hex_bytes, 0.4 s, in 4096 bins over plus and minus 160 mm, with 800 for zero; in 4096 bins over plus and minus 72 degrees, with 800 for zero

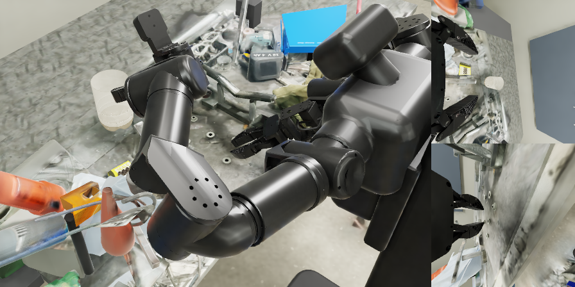R 63 961 965, -82 57 9, -11 -1 -99, 36. L -179 646 853, -54 59 60, 74 0 67, 105. Camera 1005, 0 70 72, 100 0 0

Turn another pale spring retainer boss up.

79D88387182280380AA59800800800800800800000
